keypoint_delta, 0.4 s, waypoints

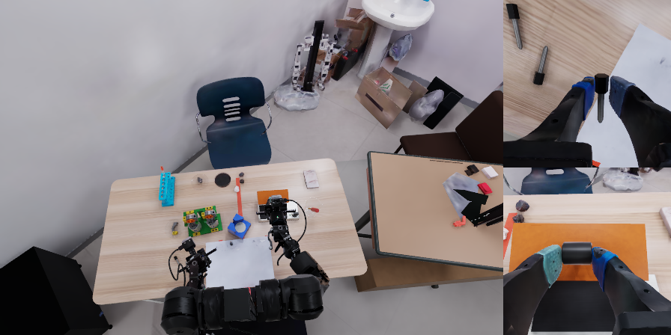R 74 1109 475, -6 40 92, 100 0 7, 24. L -256 1182 237, -18 92 34, 85 -2 52, 12. Camera 1251, -2 87 50, 100 2 0

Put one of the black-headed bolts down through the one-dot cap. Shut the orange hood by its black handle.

R503530440512514494491514492 L492417495487472544506473560
